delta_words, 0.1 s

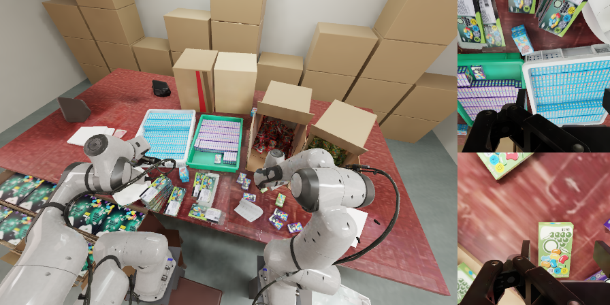R 258 1023 565, 0 100 0, -88 0 -47, 75. L -363 684 499, 2 88 47, -99 -3 11, 88. Camera 1078, 2 77 64, 100 -2 0

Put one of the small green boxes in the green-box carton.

R down 27 away 2 close 1 L open 1
